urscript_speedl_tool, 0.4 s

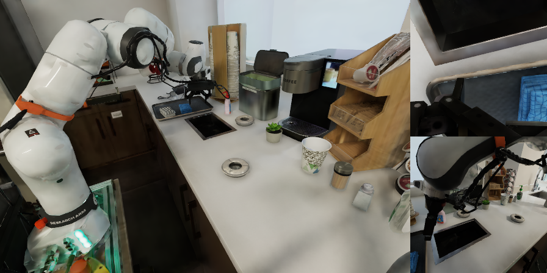R -77 403 1108, -8 96 27, -99 -4 -14, 88. Camera 484, -4 49 87, 100 9 0

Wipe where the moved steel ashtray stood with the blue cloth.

speedl(in_tool([-0.073, 0.065, 0.016, -0.01, -0.08, -0.10]), a=5)
rq_move(0)
